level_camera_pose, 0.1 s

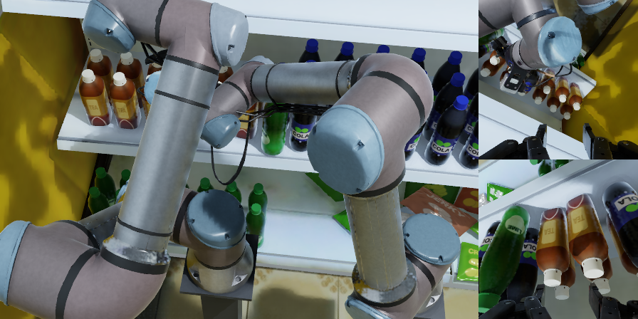R -34 1081 968, 38 67 63, -85 0 52, 55. L -190 755 846, -22 88 43, -89 0 -47, 45. Camera 1792, 0 82 57, 100 0 0
R492770492538567563415500552055 L452689461478588543411500453045

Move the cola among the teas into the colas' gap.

R482765490536563569412500547054 L452689461478588543412500453046
